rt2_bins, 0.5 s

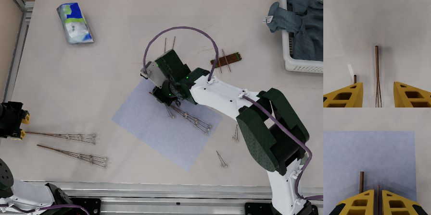R 376 47 20, 28 44 -85, 84 -54 0, 6. L 230 453 62, 0 -5 -100, 99 -11 0, 28. Camera 0 -4 856, 35 5 -93, 3 -100 -4

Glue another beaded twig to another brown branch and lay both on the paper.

0 107 104 176 149 107 90 240 128 128 128 128 128 128 178
